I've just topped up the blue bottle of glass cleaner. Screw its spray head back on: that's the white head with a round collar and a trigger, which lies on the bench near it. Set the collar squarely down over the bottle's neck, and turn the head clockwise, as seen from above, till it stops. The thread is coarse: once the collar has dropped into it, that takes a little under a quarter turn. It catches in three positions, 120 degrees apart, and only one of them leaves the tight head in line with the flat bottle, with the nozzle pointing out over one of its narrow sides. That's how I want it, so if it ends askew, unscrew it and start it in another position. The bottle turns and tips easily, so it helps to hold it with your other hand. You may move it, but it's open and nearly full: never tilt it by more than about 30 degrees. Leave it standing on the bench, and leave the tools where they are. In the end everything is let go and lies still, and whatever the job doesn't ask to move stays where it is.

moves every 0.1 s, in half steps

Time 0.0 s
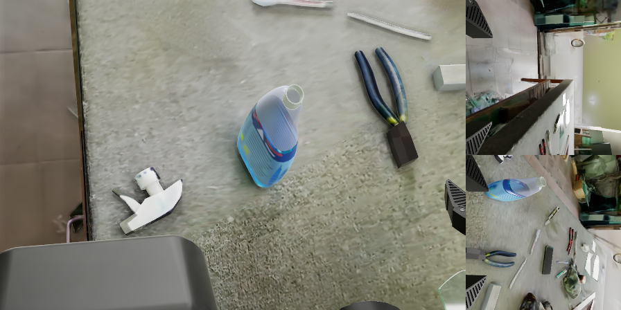C568 R600703332460558571588502548108e594716234 L421742392503529596600499497108e427735246

R495504505500496502500 L500500500496502499500
R491508508500492502500 L500498498491502495500
R486514513501490504500 L498490498487504494500
R482516515499488506500e508490488 L500488498483506495500e445486524
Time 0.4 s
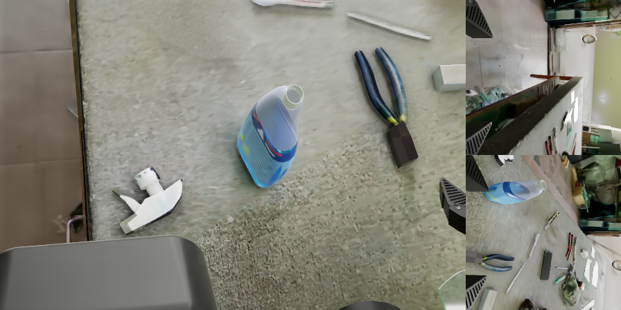C568 R598705334455557569585503553108e594717235 L421743391507538592600494495108e424734248

R481518518499486508500e516484485 L498484498483506495500e440484527
R490516510499488504500 L497488496486506498500
R488518512499488504500 L505488495487508498500
R484518515499486504500 L507488495486510498500
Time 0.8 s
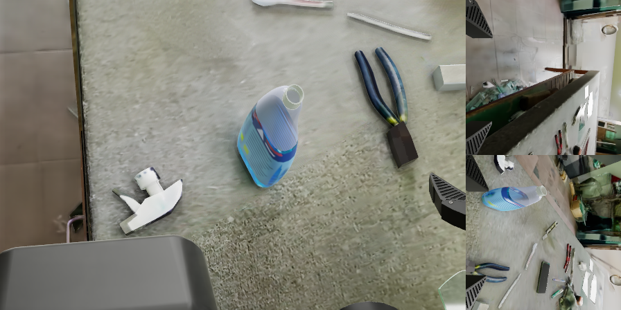C568 R595708337447555564580506560108e596715234 L422742390513548587599491490108e416732254

R482518515499484506500e519484495 L507486495484512499500
R486514513499488504500e521480490 L506486497488510500500e467482532
R490518510497488505500 L507488495488510502500
R484518515499486506500 L512496488484512503500
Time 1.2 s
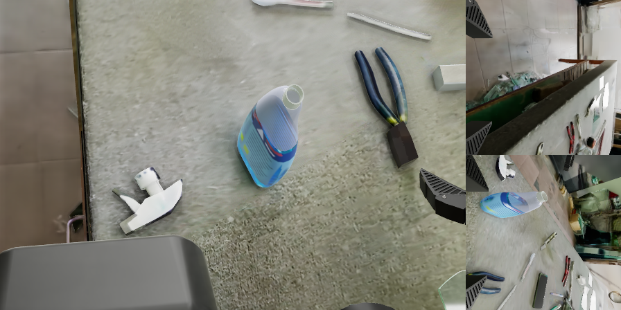C568 R592711340439554559573509568108e600712234 L424741388520558579598489483108e410728260

R483518517499484506500 L518492489484516503500
R486512513499488504500e518484501 L513492494490512504500
R486512513499488504500e522482500 L515494491491512506500
R488518510499486504500 L524498484487514504500
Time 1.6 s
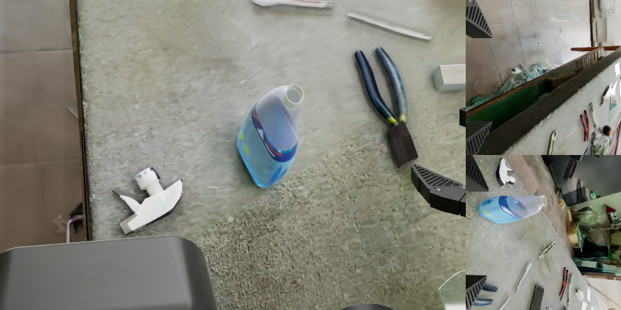C568 R589714343432551552566511574108e603710235 L428740385526565571596490475108e405724266

R486520515499486506500 L522492486489516506500
R488514512499488504500 L518494489491514506500e463470519
R488510512499488504500e522482508 L518498487493512505500e464470516
R488510512499488504500e524480508 L516498485493512507500
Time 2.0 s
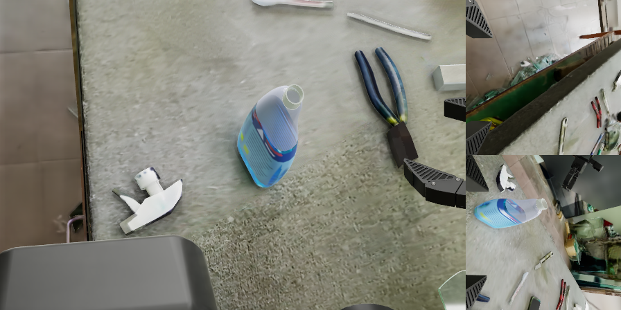C568 R586716346426549546559514580108e606709238 L432739382530571564594491466108e399719270

R490518510497488505500 L522500484491514508500
R488516510497488505500 L526496483491516508500
R491508508499492504500 L516498489495510505500
R491506508501492504500 L514498489497510505500
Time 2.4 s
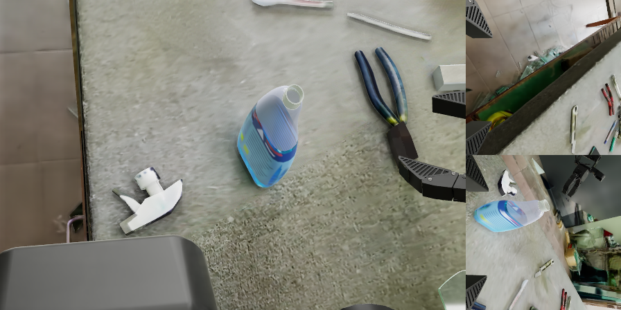C568 R584719347422547540553516583108e609707241 L436739379532575558591493458108e396715274

R491508510499490504500e522480510 L520500484495512505500e473472509
R490510510499488504500e527474514 L523498482495512507500e472468513
R493514507498488502500 L516500485495512509500
R491514508496490503500 L522500484495512507500
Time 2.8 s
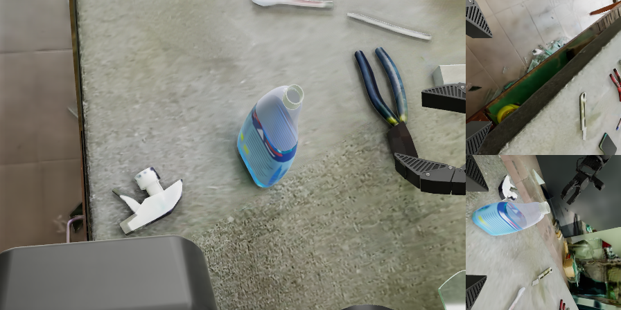C568 R583721349418545534546518587108e612704244 L441739375534578552587495450108e391710276

R491510510498490502500 L522500484495512507500
R491506510499490504500 L521500482495512507500
R493508509499490504500e519480517 L519500482497510507500
R493506509499490504500e521476515 L519502482497510507500
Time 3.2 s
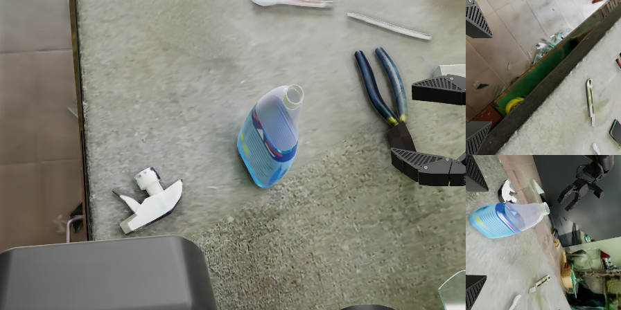C568 R581722351414543528539519590108e614702248 L446739372535581547583497444108e389706278

R495512505498490502500 L521502482497510507500
R495510505498492502500 L518500485497510507500
R493506505498494502500 L516500485497508505500
R493504505499492504500e515480516 L517500483497508505500
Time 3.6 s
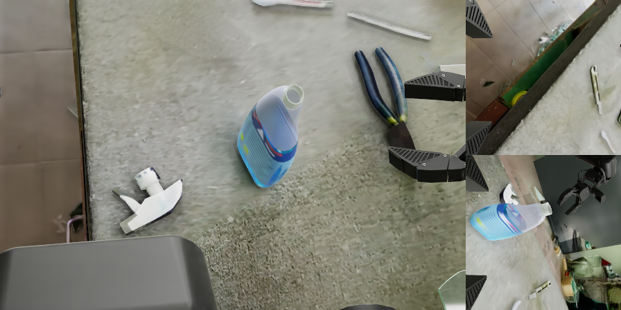C568 R579723352412541523533521592108e616700252 L450739368535583543579498438108e388703280

R495506505501490504500e518476519 L519502482497510507500
R499512506498492500500 L519502482499510506500
R495510505496492503500 L519502482499508506500
R493504505499492504500 L521502480497508507500
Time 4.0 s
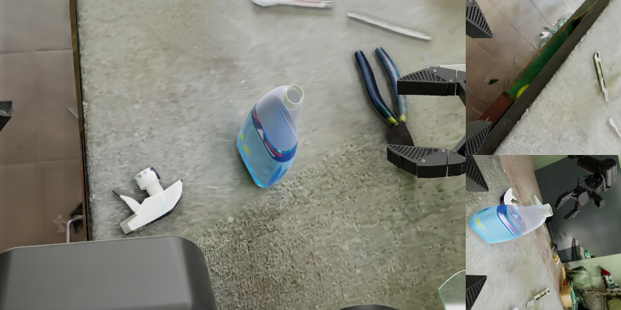C568 R579725353410540517527522594108e619697256 L455740364535585539575500433108e387700282

R495504505500494502500 L514500487499506504500
R497502505500494502500e515478516 L512500488499506504500
R497502505500492502500e517472517 L517502483499506504500e491480508
R498510502498492502500 L519502482499508504500e491478510
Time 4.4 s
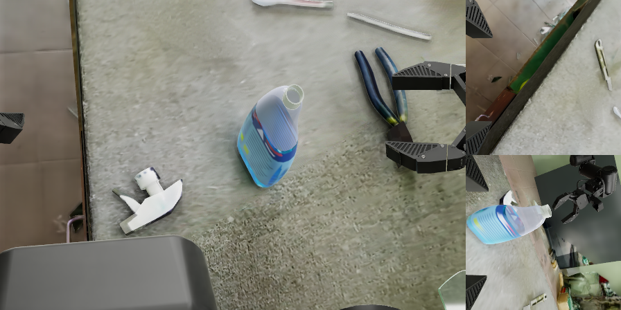C568 R578725354408538513522522595108e621694259 L459740361534587537571501430108e386697285

R496508503498492502500 L515504483499508504500
R495504505498492502500 L521502480499508504500
R495502505501492504500 L523502480499508504500
R495504505501494504500e510478521 L525500480499508504500e494476513
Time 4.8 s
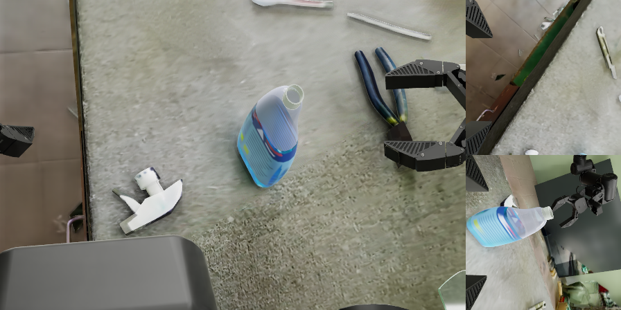C568 R577726355407536508517523596108e620694263 L462740357534588534568502427108e387696286

R498502502e512472512 L512500488e485468509
R500506498498494500500 L507502491
R498508498498494502500 L513502484499504504500
R496504503501494504500 L523504480499506504500e498480511
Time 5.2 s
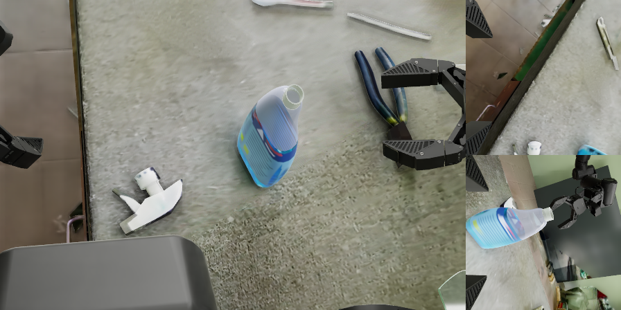C568 R576727355406534504513523596108e622690266 L466741353533589532565503424108e386692288

R494500503503494504500 L521502480500506502500e491472510
R495500505503494504500e506484521 L515504481501506504500
R494502503501492504500e506480523 L519504479499506504500
R498508500500492500500 L523502478499506504500e500478514
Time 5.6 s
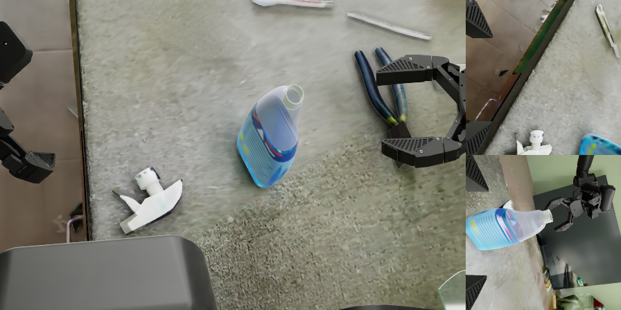C568 R575727355405532500507522597108e622689270 L470741349532590531562504422108e386689290

R496504501 L518502485e493468509
R496500503503496504500 L512502486500504502500
R496502501503494506500 L515504481
R494502501503496504500e501492516 L519504479500504502500
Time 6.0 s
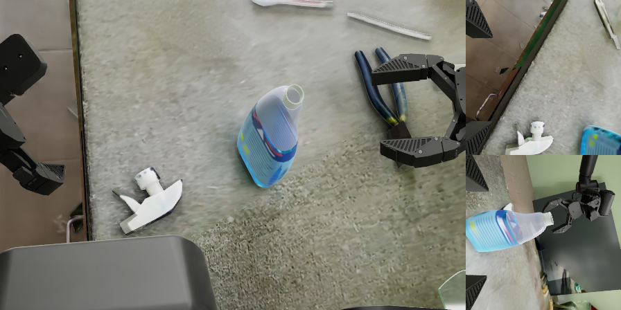C568 R574727355404529497503520598108e621690273 L473742346532590530560505420108e385685291

R492500501503496504500e502488514 L522504476e500476512
R496504499502494502500 L522502476498504502500e498470513
R494504499503494504500 L515504479499504504500
R494502501503494506500 L519504481501504504500
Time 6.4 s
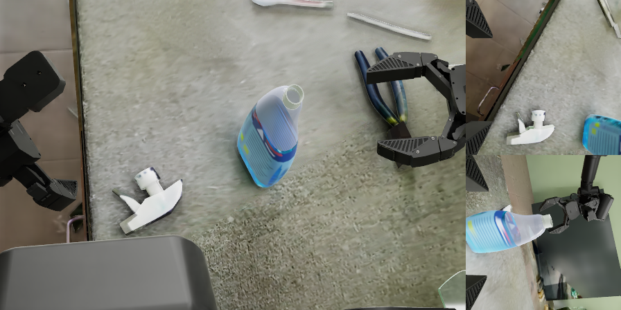C568 R573728355404527494499519598108e620690275 L478742341531591528558505419108e386682293

R494502501503496504500e498496513 L517504481
R492502501505498503500e502492510 L519502481
R494504499505496503500 L519502479500502500500e502484510
R492504499505496505500 L522504476e504482510
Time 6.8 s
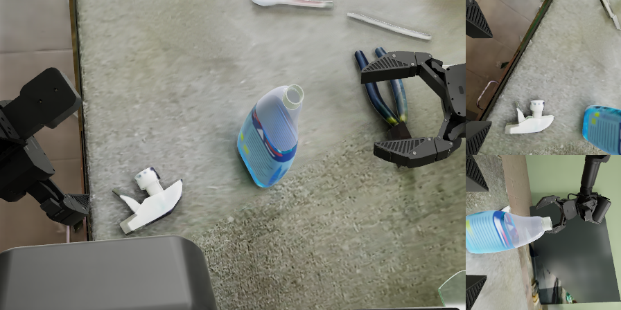C568 R571728355403525492496515599108e620690277 L482743337531591528558506418108e387682295

R492502499505496505500 L516504477500502502500
R492502499505496503500e499498508 L518504477
R492502499505498503500e500494510 L520502476498504502500
R494504499503498504500 L520504476
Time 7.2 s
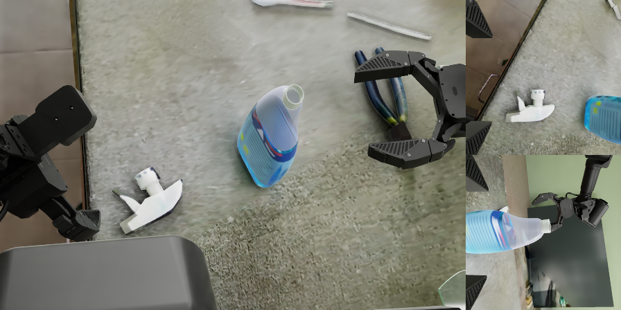C568 R570728355403522491493512599108e619691278 L485743333530591527557506418108e388681296

R494502499503496504500 L517504481
R490502500505496503500 L517504479
R490502500505498505500 L518504477
R492504499505498505500e497498509 L518504475
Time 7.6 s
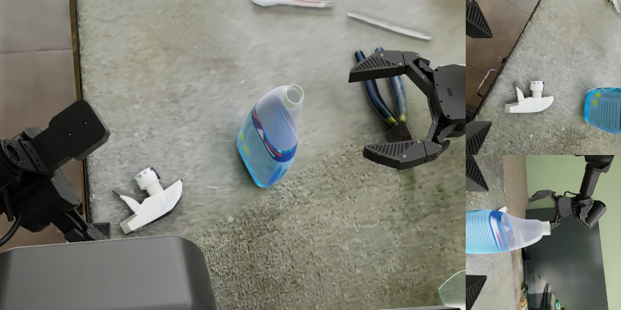C568 R568729355402519489490508599108e617694279 L489744329530591528556506418108e390682298

R492502499505498503500e500494510 L516506477
R496504499502498502500 L515506479
R494502499503498504500 L513504482
R494502499 L511502484
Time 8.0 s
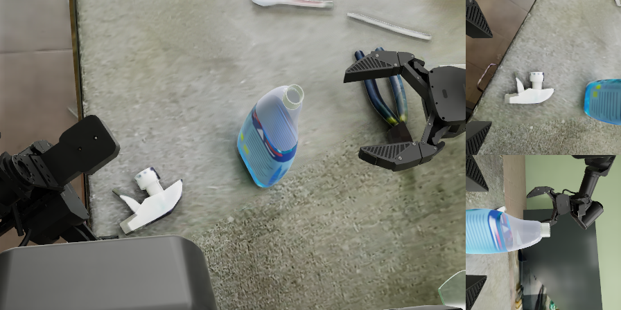C568 R567729355402518488489506599108e617694281 L491745326530591527556506417108e391683298

R494502501502498502500 L512502486500498500500
R496502501504498501500 L510504486
R496500499e501492508 L509504484
R496500499502498502500e505488507 L508504486
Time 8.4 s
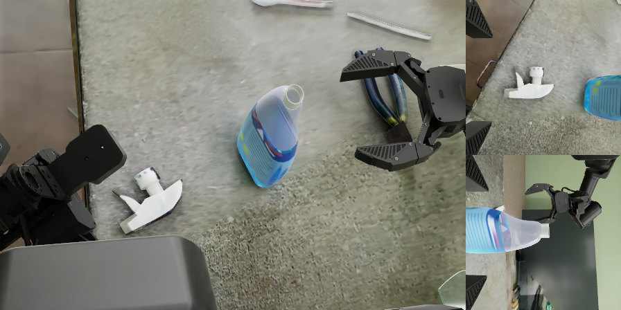C568 R566729355402516488488503599108e616694281 L493745323530591528557507418108e393684299

R498504498 L508502488
L507502491
R498500500 L505502493
R498500500502500502500 L505502493
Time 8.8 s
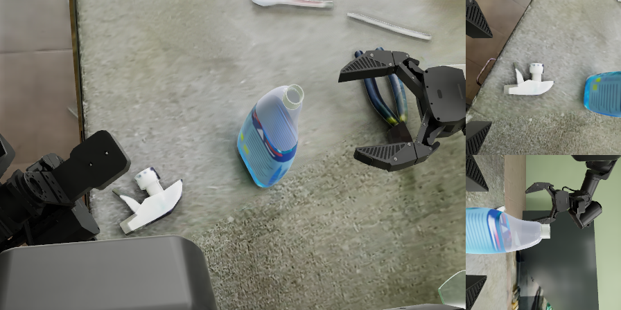C568 R565730355402516487487503599108e616693282 L494745322530591528557507418108e393685299

R498500498 L505502493
R498500498 L505502491
R498500500500500502500e501490508 L505502491
Re502490510 L505502493
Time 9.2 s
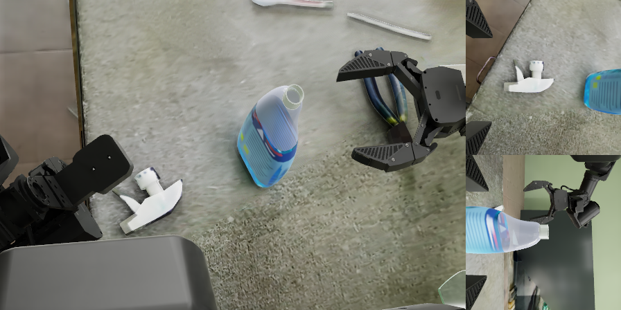C568 R565730354402515487487502599108e616693283 L495745321530591528557506418108e394685299

R500504500 L505502493
R498500500502500502500 L503502493
L503500493
L503500493500500498500
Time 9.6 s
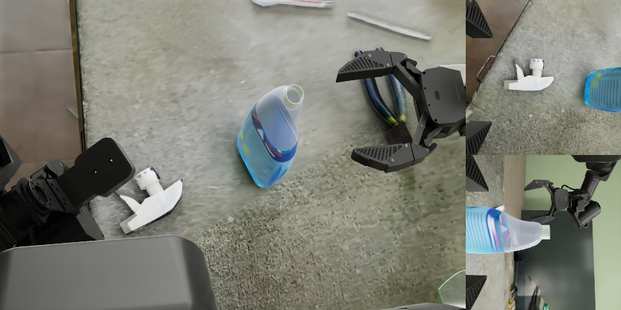C568 R564730354402515487487501599108e616693283 L495745320530591528557506418108e394685300

R498500500 L505502493
R498500500502498502500 L503502495
L504500497
R496500501e501490508 L503500495
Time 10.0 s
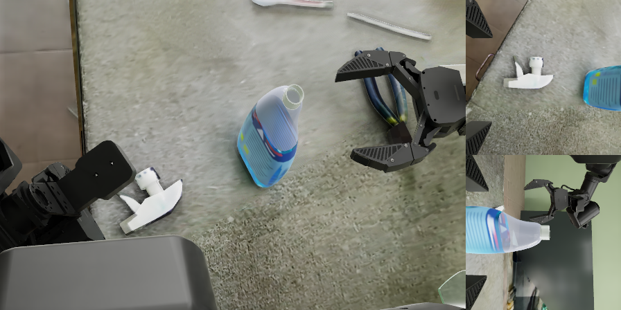C568 R564730354402515487486501599108e616693284 L496746320531591528557506418108e394686299

Re503488508 L505502493
L503502495
L501502496
hold
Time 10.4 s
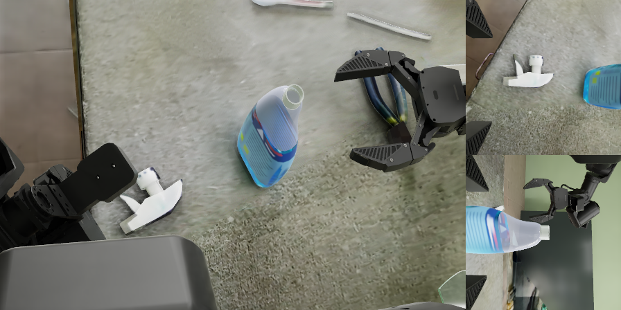C568 R564730354402514486486500599108e616692284 L496746319531591528557506418108e394686299

hold
hold
hold
hold
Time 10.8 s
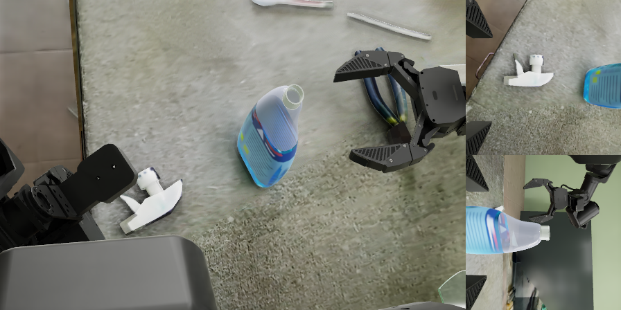C568 R564730354402514486486500599108e616692284 L497746319531591528557506418108e394686299

hold
hold
R492502499 L502504502500498500460
R483502497500498500500 L505508503500498500460
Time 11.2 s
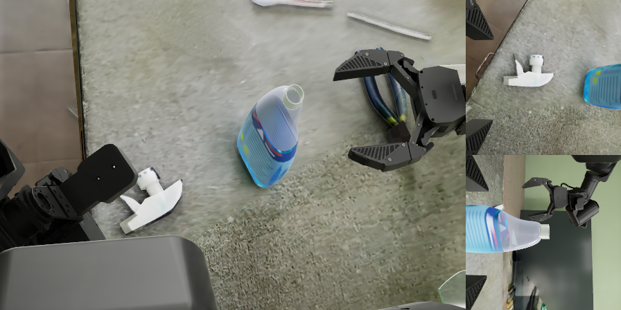C568 R563730355402514487487500599108e616692284 L497746319531591528558506418098e395687299

R474504490500494500500 L507514503500500500460
R470504491 L507516505500502500460
R466502494500496502500 L507516505500502500466
R472504491 L507514505500500500477
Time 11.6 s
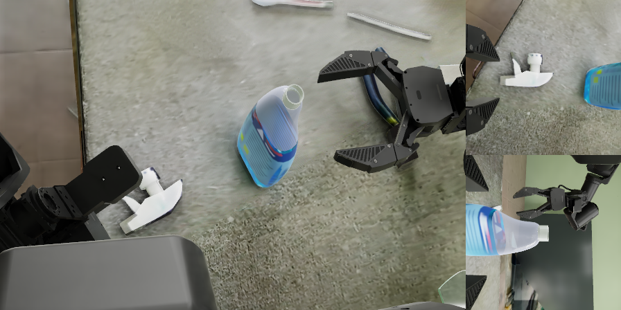C568 R558730354402514484484500599108e616692284 L498749320531591528557506418049e396688300

R472504491500496500500 L507514503500500500487
R470504491500494500500 L507516503500500500495
R470504491 L507516505
R468502493498496500500 L509516505
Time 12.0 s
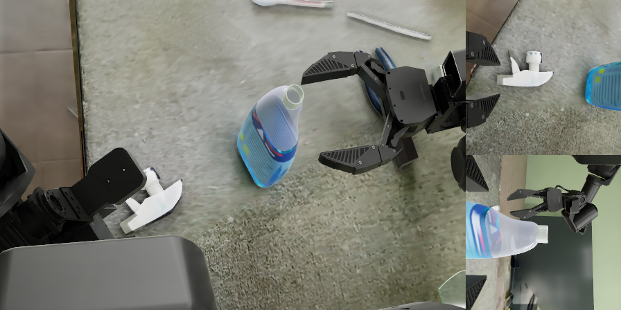C568 R553731352403514482482500598108e616693284 L499752321531591528557506418041e397690300

R470504491 L509518505
R468504491500496500500 L507520505
R468504489 L507522505
R478502492e501494506 L505514503
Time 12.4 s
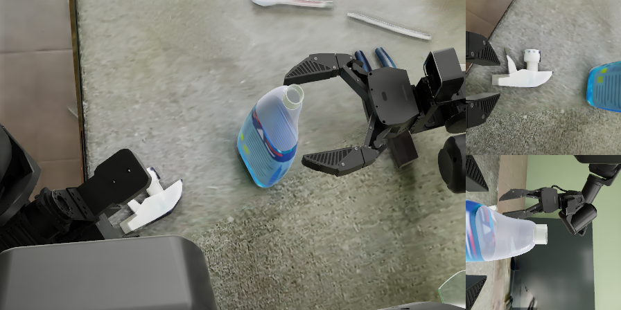C568 R547731352403515481480500598108e616693284 L501755322531591529557506418040e398692300

R480504491e501494506 L507516503
R474504492 L508520509
R476502492 L507520505
R485502492 L505514503
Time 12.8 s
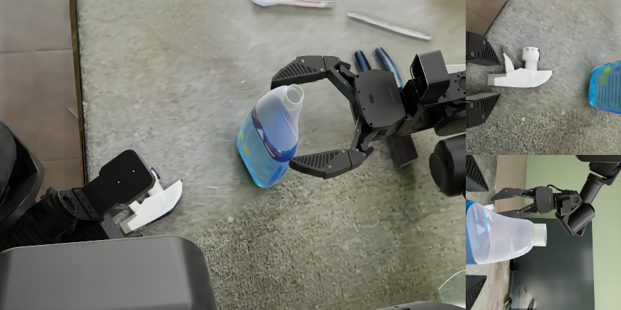C568 R543732350403514480480499598108e616692285 L502759323531591529557506418040e400693300

R487504494 L505512503
R491504495 L502508502498502500491
R495502497 L500504500498502500491
R497502496498498500460 L500500502500500500461
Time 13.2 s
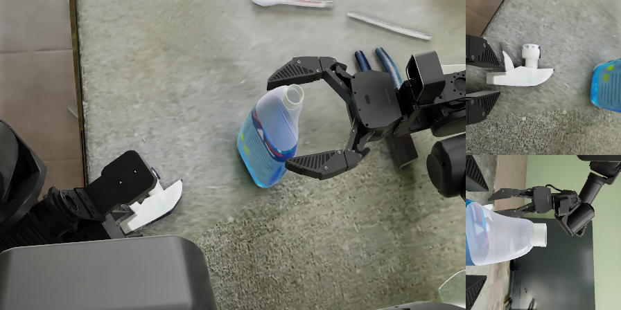C568 R542732350403514480480500598106e616692284 L502760323531591527557505418029e400694300

R497502496500498500460 L501498504502500500465
R498502498500500500460 L501498504502500500476
R498502498500500500460 L500500500500500500484
R500502498500498500460 L500500500500500500484
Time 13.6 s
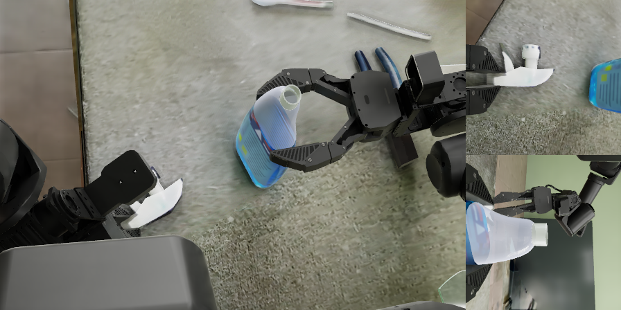C568 R542732350403514480480500598079e616693285 L502760323531591528557506418017e400694300

R500502498500498500460 L500500500500500500484
R500502498500500500460
R500502498500500500460
L500490500
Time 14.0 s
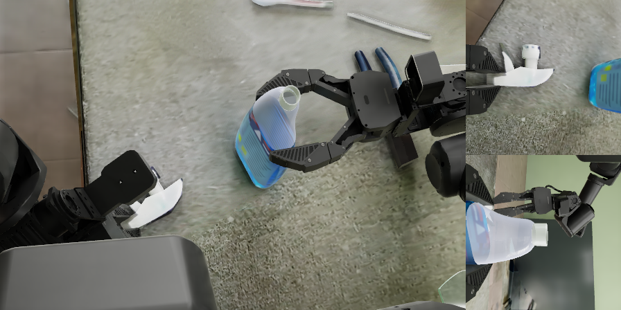C568 R542732350403514480480499598079e616693285 L502760323531591528557506418017e400694300

L500478500
L503470504500498498490
L503468506499498496490
L503468506499498494490
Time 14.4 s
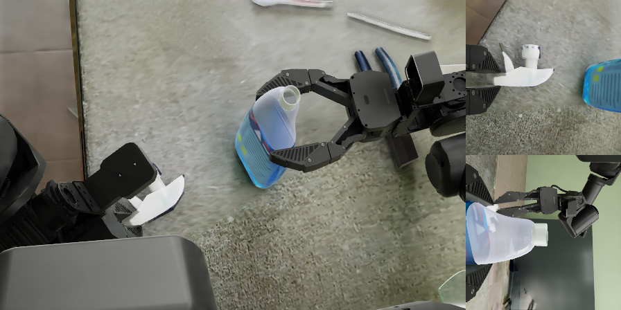C568 R542732350403514480479499598079e616693285 L503756322532591527557504418017e400692301

L503472506
L507472503496494490490
Re503490506 L509472505496492487490
Re503490506 L507474505496492487490
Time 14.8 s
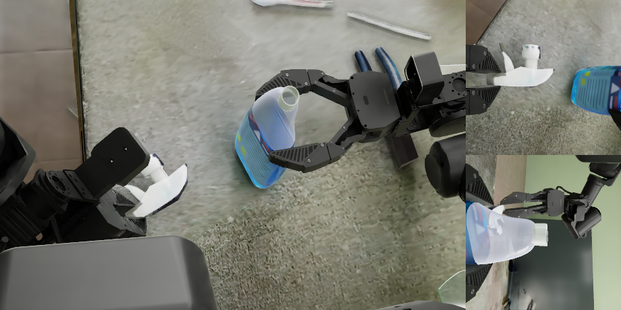C568 R541732350403514480479499598079e616692285 L504749323537589526561497421017e397691299

L508478501496496489490
L506480501496496489490
L507482503494494489490
L507484503494494491490
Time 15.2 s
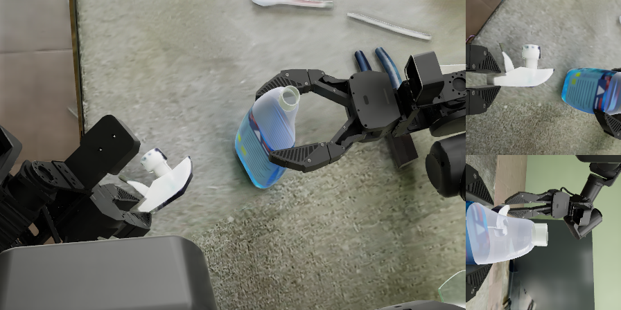C568 R542732350403514480479499598079e616692285 L505746324543587524563491423017e395691297

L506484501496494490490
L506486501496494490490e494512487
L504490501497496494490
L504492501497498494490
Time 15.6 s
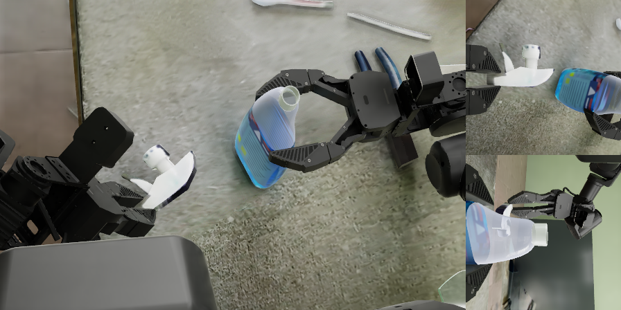C568 R542732350403514480479499598079e616692285 L507743324547585523565485425017e394692296

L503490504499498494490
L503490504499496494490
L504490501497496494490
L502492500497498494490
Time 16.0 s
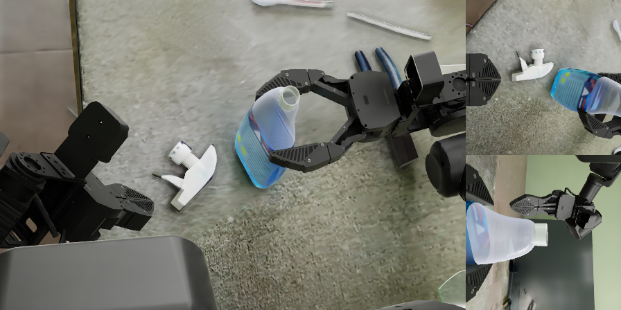C568 R542732350403514480479499598079e616692285 L508741324551583523565480427000e393693294

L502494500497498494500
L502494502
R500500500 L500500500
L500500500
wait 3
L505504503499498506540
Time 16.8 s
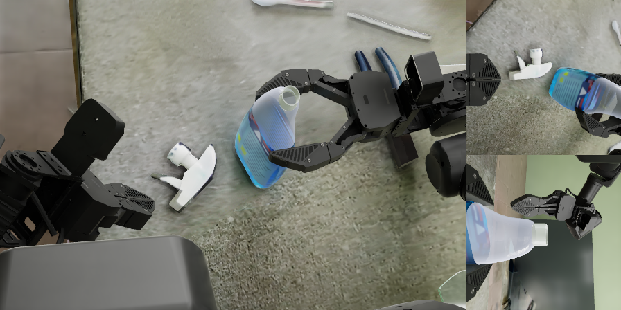C568 R542732350403514480479499598079e616692285 L508741324551583522566479428003e393693295

L509510505500496510540
L522520510499492520533
L527532514497488529516
L535534514497488531505
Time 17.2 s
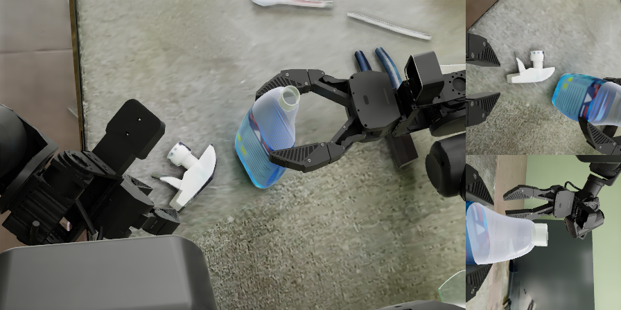C568 R542732350403514480479499598079e616692285 L512745326536590524573489433038e404693303

L532538519497486533500
L529538515499490529500
L523538516500492522500e565468538
L510524510500494512500e531460527
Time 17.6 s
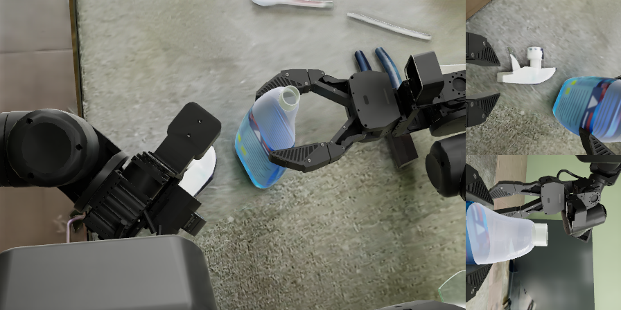C568 R542732350403514480479499598079e616692285 L518752329518595525579501439039e420691310

L500522512501498506500
L502528510
L503526508
L503520504e506480509
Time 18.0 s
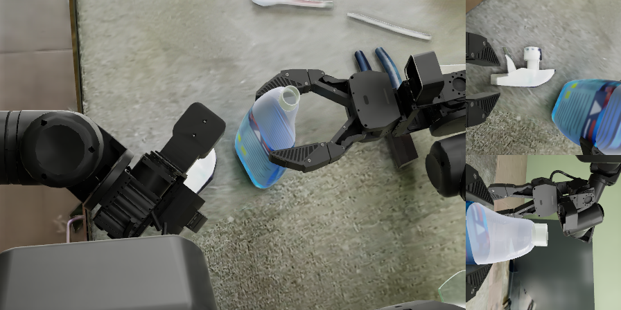C568 R542732350403514480479499598079e616692285 L518756331516595525579503439039e421689312

L501518504e504476511
L497514509
L501516504
L503512504
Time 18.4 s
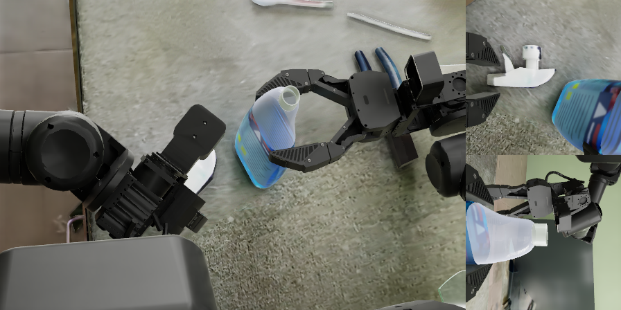C568 R542732350403514480479499598079e616692285 L519759331516595525579503439039e422686313

L500512502
L501512504e505490505
L500510502500500502493e505488505
L498504502500500502493
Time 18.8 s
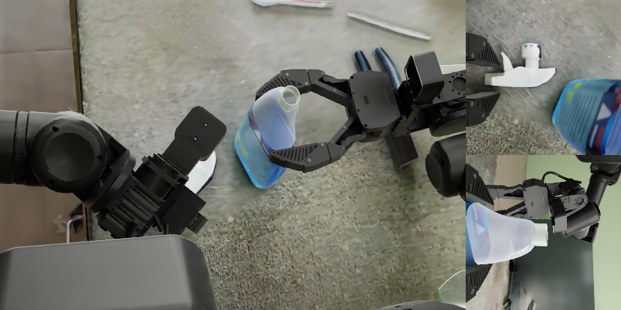C568 R542732350403514480479499598079e616692285 L519761332516595525579503439036e423685314

L500502500500500500462
L498502500500500500465
L498502502500500500476
L498502500500500500483
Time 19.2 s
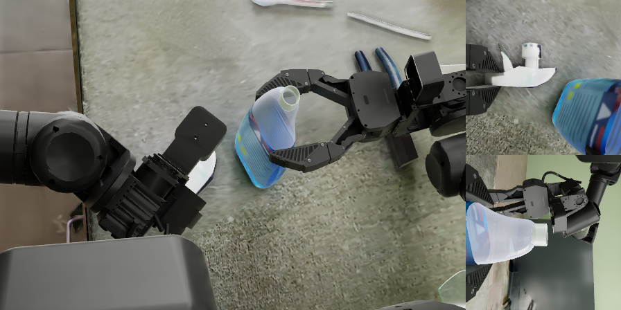C568 R542732350403514480479499598078e616692285 L519761332516595525579503439018e423685314

L498502500500500500483
L498502500500500502483
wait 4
L500490500
L500478500
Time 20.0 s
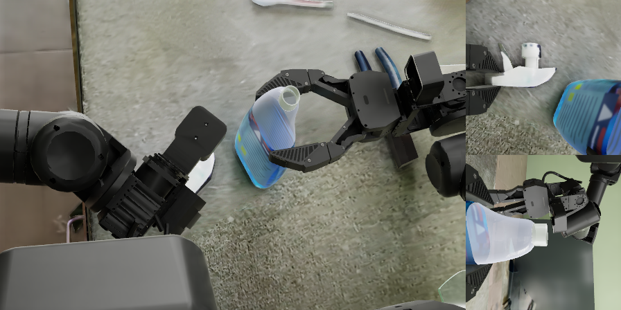C568 R542732350403514480479499598078e616692285 L518761332515596525579504439018e423685314

R500498500500504500490 L498470498501498494490
R500496502500510500490 L494466499500496490490
R500494502500510500490 L491474497499496492490
R500496502500510500490 L497472496498496490490
